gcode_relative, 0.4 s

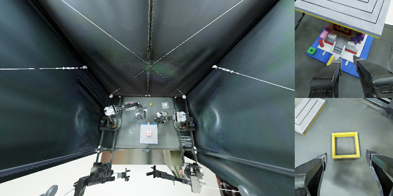R 108 -236 42, 44 -63 -64, -82 -58 0, 63. L 24 45 176, -78 -34 -52, -43 90 5, 18. Camera -180 15 1234, 43 -1 -90, 1 -100 1

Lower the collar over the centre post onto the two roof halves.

T1 G91 G1 X5.4 Y-6.1 Z-11.0 A0.2 B0.0 C0.0 S64.4
T2 G91 G1 X0.0 Y0.0 Z0.0 A0.0 B0.0 C0.0 S18.9
